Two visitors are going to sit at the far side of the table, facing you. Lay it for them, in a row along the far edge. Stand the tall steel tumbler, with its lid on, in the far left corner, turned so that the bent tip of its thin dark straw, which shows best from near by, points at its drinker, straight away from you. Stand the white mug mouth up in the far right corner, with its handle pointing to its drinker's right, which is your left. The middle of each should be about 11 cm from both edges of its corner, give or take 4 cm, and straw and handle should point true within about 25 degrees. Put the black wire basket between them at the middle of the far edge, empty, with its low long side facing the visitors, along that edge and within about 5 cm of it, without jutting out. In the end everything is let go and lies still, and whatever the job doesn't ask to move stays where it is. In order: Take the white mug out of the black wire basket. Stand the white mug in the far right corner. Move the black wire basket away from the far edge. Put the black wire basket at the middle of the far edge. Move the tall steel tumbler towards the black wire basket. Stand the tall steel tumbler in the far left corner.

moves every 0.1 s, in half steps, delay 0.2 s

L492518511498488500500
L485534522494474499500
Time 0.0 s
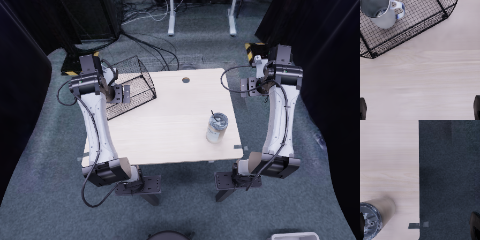C561 R565660372499587549600498505098 L428662366500588547600499503098

L471562553494452499500
L459580575494434501500
L449594594496418501500
L444596601497408504500
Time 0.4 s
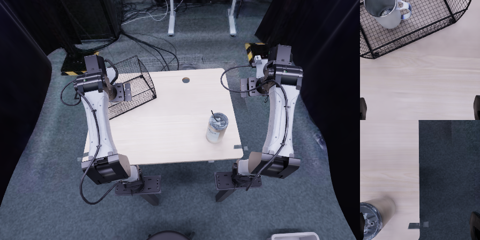C561 R565660372499587549600498505098 L426668372494589546599499515098

L439592609503402505500
L438590613507400507500
L438578617511402508500
L441560621519406511500
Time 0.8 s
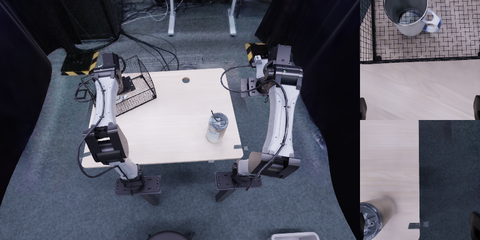C561 R565660372499587549600498505098 L419687390476590536585502553098

L447538608521418511500
L457528591521428511500
L468510556515446508500
L479500535511460508500
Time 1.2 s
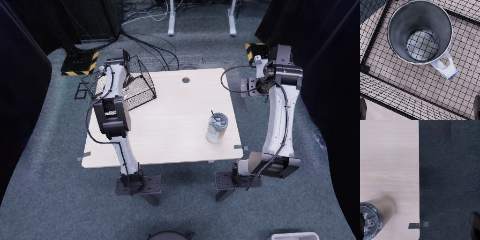C561 R565660372499587549600498505098 L411702408460589522555504583098

L487490518509476507500
L492486515509486507500
L497486510507492505500
L497488510505496505500
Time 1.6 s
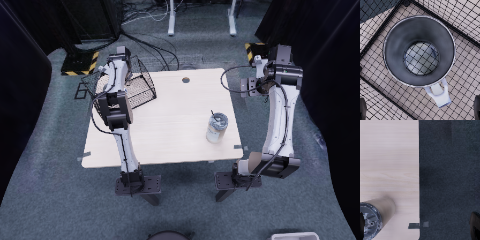C561 R565660372499587549600498505098 L408704413454587516539503592098

L499490510505496505500
L499490510503498505500
L499492508
L497496504
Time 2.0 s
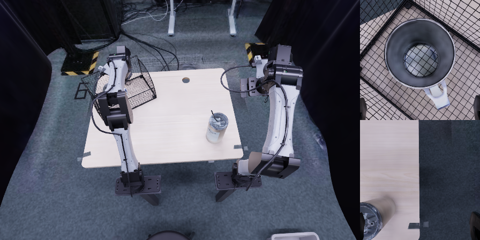C561 R565660372499587549600498505098 L408704413453586517537502593098

hold
hold
hold
hold
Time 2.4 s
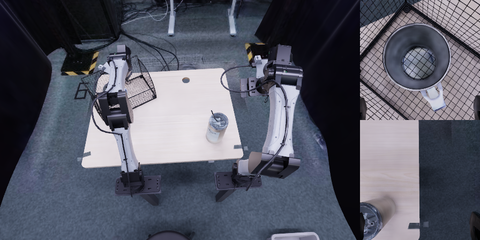C561 R565660372499587549600498505098 L408703414451586518536502593098

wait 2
L496520497498496500500
L492540497496494499500
L484568496496492499500
L477592493494490499500
L468590496492492499500
L458574500494494499500
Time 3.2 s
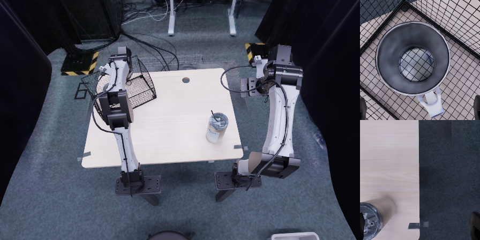C561 R565660372499587549600498505098 L407706415451585518535500594098

L449552503
L449540501
L455536502496502499500
L461528507
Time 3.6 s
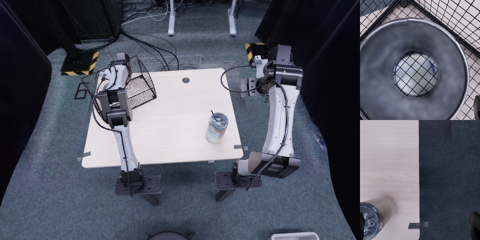C561 R565660372499587549600498505098 L402718417450585515531501595098

L473516504
L484510502
L491502505
L493500505
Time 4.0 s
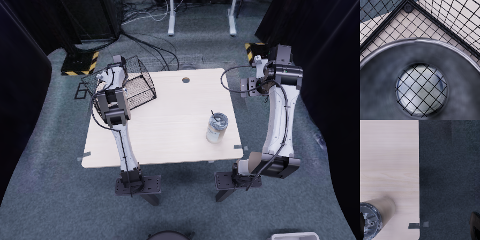C561 R565660372499587549600498505098 L397722417450585514530503595098

L493500505
L493500505
L494500503
L496500501
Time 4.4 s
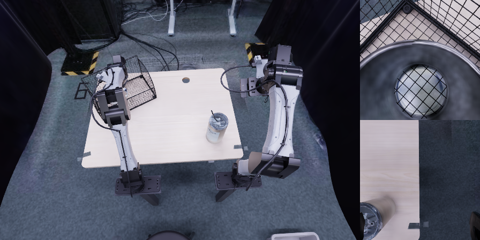C561 R565660372499587549600498505098 L397722417450585514532503595098

hold
hold
hold
L500500500502498500494
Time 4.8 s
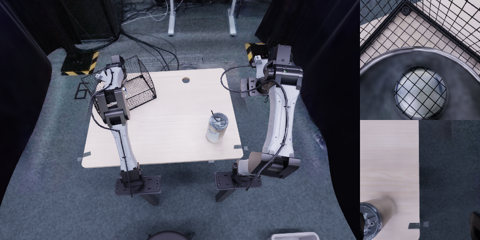C561 R565660372499587549600498505098 L396722418451586515532502595098

L500500500502498500494
L500502498500498500487
L501502496500498500487
L501502496500498500487
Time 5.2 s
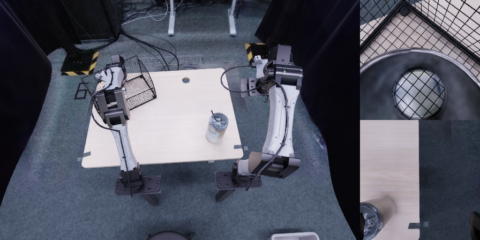C561 R565660372499587549600498505098 L396722418451586515532502595090

L501502496500500500487
L501502496500500500494
L501502496500500500494
L500472502504500501494
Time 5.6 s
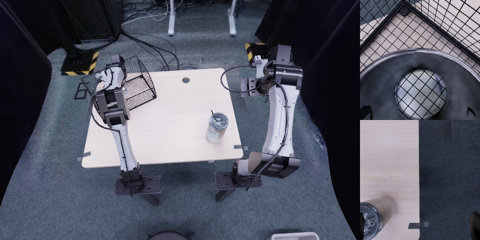C561 R565660372499587549600498505098 L396722418451586515532502595083

L497442510508498503504
L496394518512498504500
L492350529520498505500
L499336524520504505500
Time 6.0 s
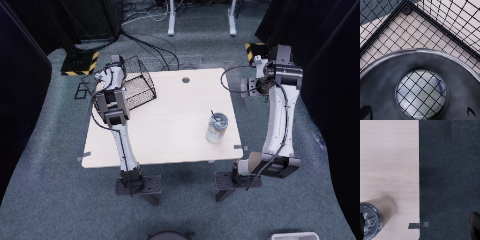C561 R565660372499587549600498505098 L396719417451586514532503595083

L509346509514508504500
L534388472498520502500
L555418449490532501500
L576448430486544500500
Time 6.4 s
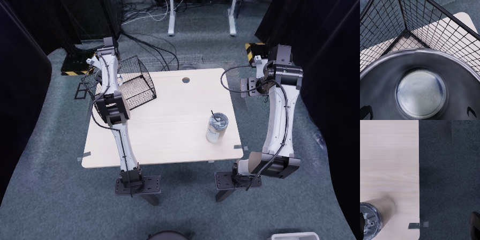C561 R565660372499587549600498505098 L396694419450584520533497594083

L592442430494554499500
L610440430504566501500
L623450426506576501500
L640466424504588501500
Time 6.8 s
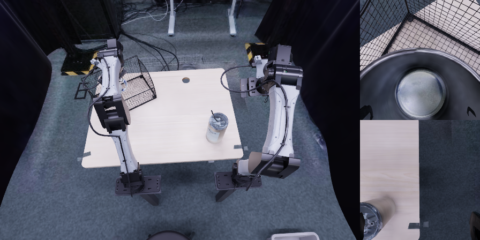C561 R565660372499587549600498505098 L406692409456587522550504586083

L649474428504594501500
L658484439504598503500
L663492448504600503500
L668506466502600500500
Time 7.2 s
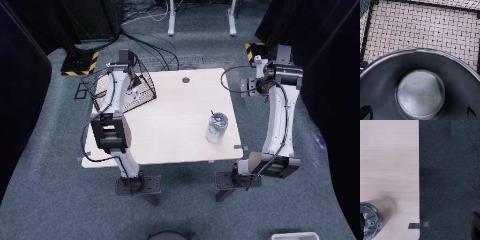C561 R565660372499587549600498505098 L427689398470587540581501559083

L670516479500600500500
L674524494500598500500
L676528500502598500500
L676532510502596500500
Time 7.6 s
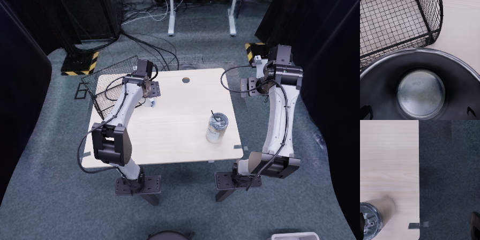C561 R565660372499587549600498505098 L454693394493587549599500513083

L676546510498596502500
L678546512498598500500
L683524521507598495500
L686506525511598491500
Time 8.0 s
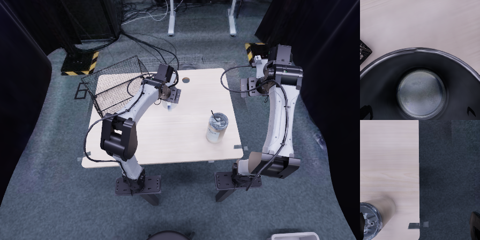C561 R565660372499587549600498505098 L480702395515588545594501466083

L689504524511600491500
L683504519512596489500
L672506511512592489500
L632518496507572493500
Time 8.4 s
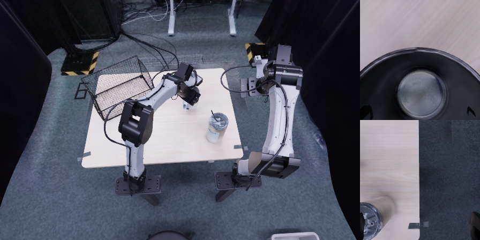C561 R565660372499587549600498505098 L508710401535588533569500428083

L597528487503556492500
L557526484501536494500
L538518489503524494500
L527508492505516493500
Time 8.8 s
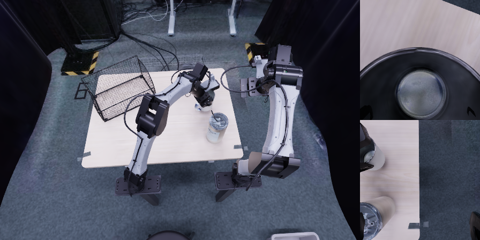C561 R565660372499587549600498505098 L526718401544588519542499409083

L525510491503512492500
L520516485499512496500
L517516482496510497500
L518510484499510496500
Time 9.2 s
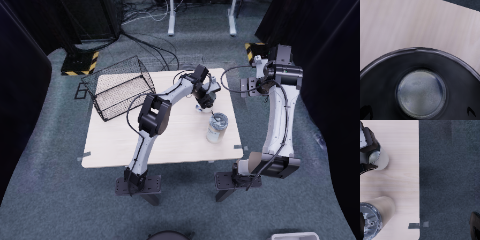C561 R565660372499587549600498505098 L527721402546587519538500408083

L518504484499510496500
L518500484499510496500
L518500484499508496500
L518500484499508496500
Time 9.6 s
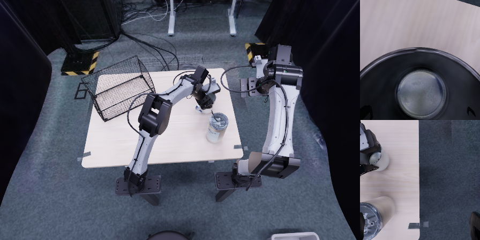C561 R565660372499587549600498505098 L527723402546587519538500407083

L518500484499508496500
L516498486499508496500
L509498491498506498500
L505498497
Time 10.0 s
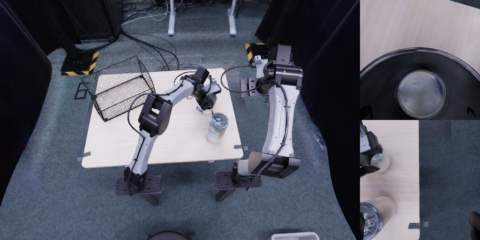C561 R565660372499587549600498505098 L529723401547587518536499407083

hold
hold
hold
hold
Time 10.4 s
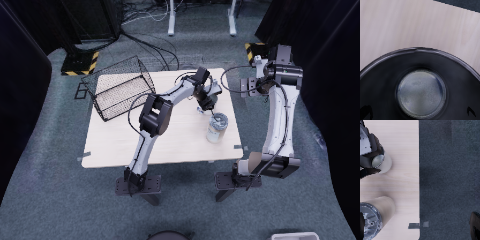C561 R565660372499587549600498505098 L530723400548586516534499406083

L499496504
L501496504
L501494504
R493512507496488501500 L501494504502498498515
R486522514494474501500 L499494504502498498515
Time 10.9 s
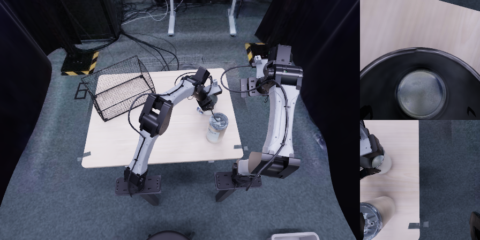C561 R565660372499587549600498505098 L530724400548587515534498406083

R472544526489450505500 L499494504502498498510
R461562535487430508500 L500494502
R454574544490414513500 L492482501
R451578548494406517500 L484470496
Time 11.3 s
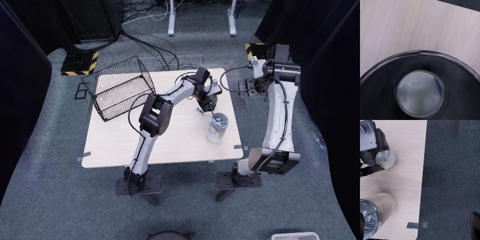C561 R563664374492589544598499519098 L530724400548586516534498406097

R445576549505404523500 L475454493
R443574551510402530500 L467438489502500498500
R441574550519404535500 L453404488509502495500
R440574552527406540500 L439380488511502493500
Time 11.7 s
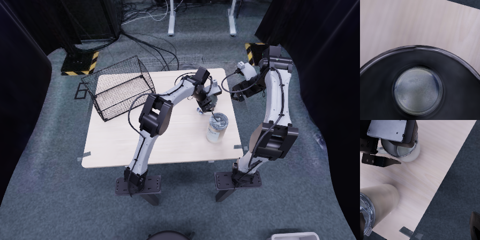C561 R557678382468591528581510558098 L529723399547587514534497406097

R440570552536414545500 L411388488510498499494
R442568553540420550500 L393406487509496507494
R447558547542434548500 L366436494508492517487
R454546544542446546500 L348456502509490525487
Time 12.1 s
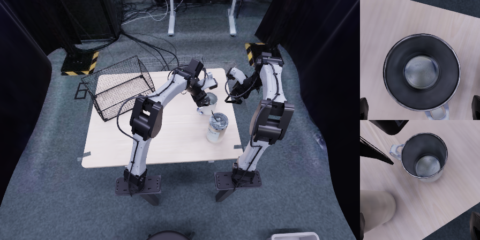C561 R550691389446583515550517585098 L522708398549586517534500406095

R465524536539462538500 L333466510508488531487
R472512530534472531500 L329468511508488533487
R481498524527482522500 L329466513508490533487
R488492516518490515500 L330458515510492534487
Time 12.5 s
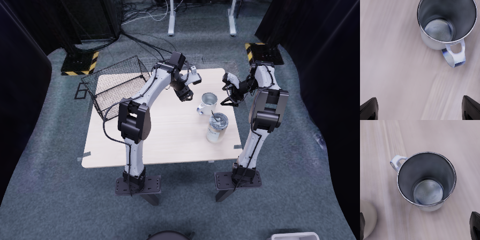C561 R543703395425566507518510598098 L497699398538590520540504409074

R492488515513496510500 L330450517510494534488
R494490513509498507500 L328450515508494533493
R496490514507500507500 L327458511504496533500
R496490512507500507500 L327472509500496532500
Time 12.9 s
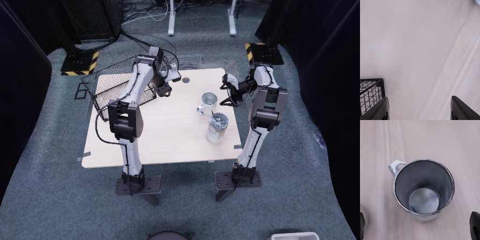C561 R542704396422562507512504599098 L471696400522595520546508411056

R497492510505500505500 L332490505494498531500
R499494508 L338510504488498529500
R499498506 L357522499484500526500
L376522495485500522500
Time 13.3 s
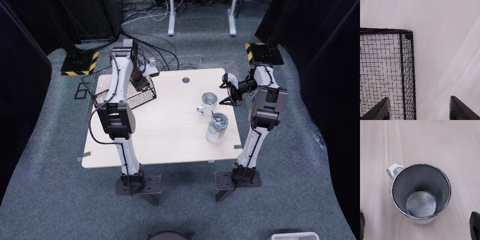C561 R541703397420560508512502599098 L444689402508597522549515414055

L404516491488500516500
L423512487490500513500
L451510489491500509500
L471508490493502507500
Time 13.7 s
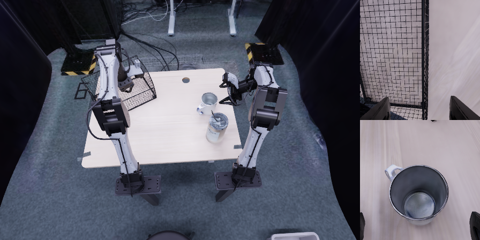C561 R541702398420559509512501599098 L426691402500599516550514414055

L483510494493502505500
L485510492493500505500
L487510492494500503500
L487510492494500503500
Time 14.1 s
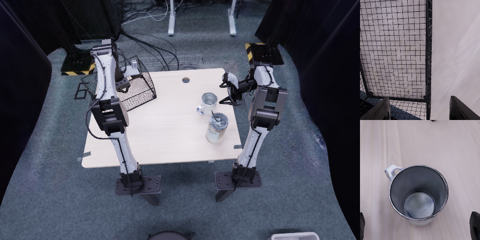C561 R541702398420559509512501599098 L423691402498599515549514414055

L487510494
L490506497
L494502497
hold
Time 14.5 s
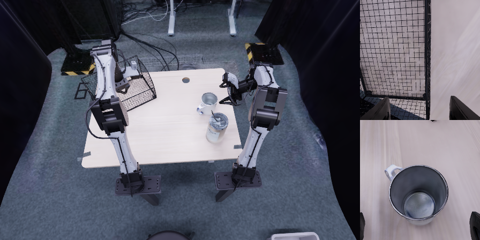C561 R541702398420559509512501599098 L421692401497599513548513413055

hold
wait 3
R495522495496500501500
R487546492494500501500
R475574489488502502500
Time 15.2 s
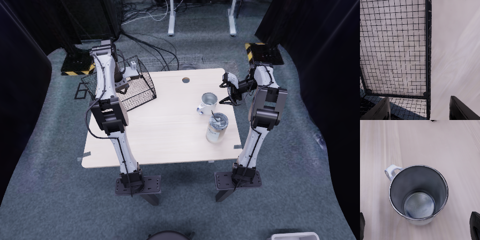C561 R541702398420559509512501599098 L421692401497599513548513413055

R464594481481502504500
R454582482483500504500
R452562485485500504500
R453540488490502503500
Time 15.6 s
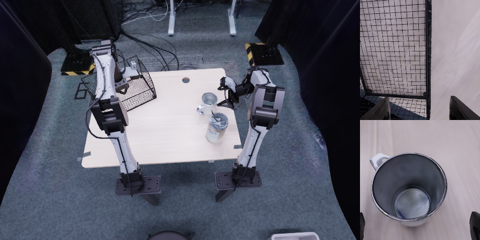C561 R539713400420560511512498599098 L421692401497599513548513413055

R453534488490502503500
R454530486490502503500
R455526488492502503500
R470518486490502503500
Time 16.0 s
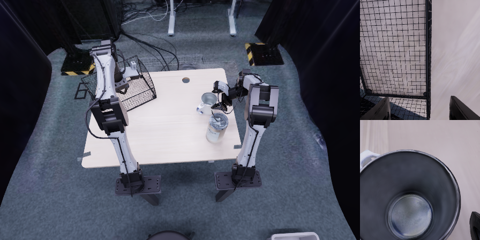C561 R533719402421560511512497599098 L421692401497599513548513413055

R483512479488502502500
R491510481490502503500
R493510481492500503500
R493508481492500503500
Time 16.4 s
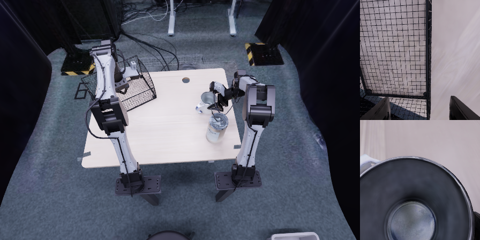C561 R529721402421560512512497599098 L421692401497599513548513413055

R493508481492500501500
R492506485494500501500
R493502489
R497498495
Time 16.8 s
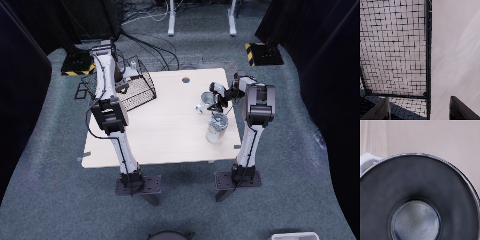C561 R529722401420560510513500599098 L421692401497599513548513413055

R498494500
R498494502
R500494502
R500494502
R500494502
R500494502
R500494502
R500494502
R500494502
R500494502
R500494500
R500496500
hold
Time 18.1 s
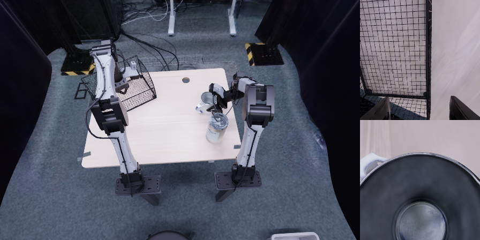C561 R528723400420560509513502599098 L421692401497599513548513413055

hold
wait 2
R500502500500500500494
R500502500500500500494
R500502500500500500487
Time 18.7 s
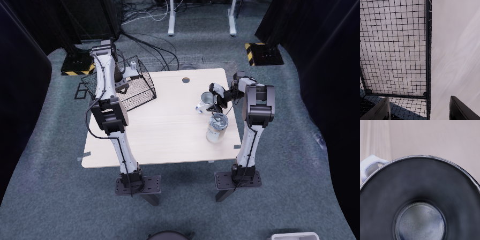C561 R528722400420560510513501599097 L421692401497599513548513413055

R500502500500500500487
R500502498500500500487
R500502498498500500487
R500502498498500500494
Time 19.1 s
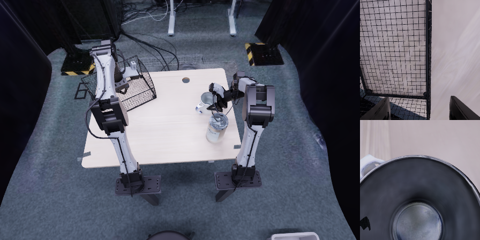C561 R528722400420560510513501599084 L421692401497599513548513413055

R500502498498500500494
R499472504502500502494
R499444510506500503504
R502426533506508503500
